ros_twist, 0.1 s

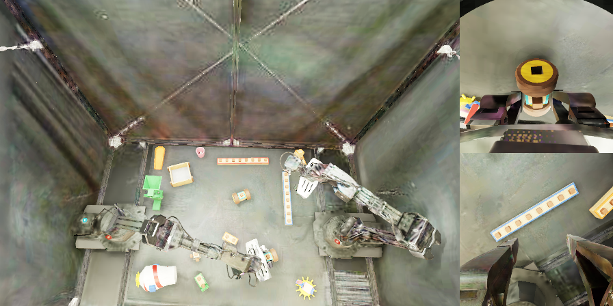R 158 -266 224, 18 21 -96, 89 -46 7, 52. L -106 -165 42, 18 -47 -86, 93 38 -1, 31. Camera -219 11 1244, 44 0 -90, 3 -100 2

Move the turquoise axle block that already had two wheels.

right_twist: {linear: {x: 0.000, y: 0.000, z: 0.000}, angular: {x: 0.00, y: 0.00, z: 0.00}}
right_gripper: {position: 0.052}
left_twist: {linear: {x: 0.002, y: 0.001, z: -0.014}, angular: {x: 0.00, y: 0.00, z: 0.00}}
left_gripper: {position: 0.000}
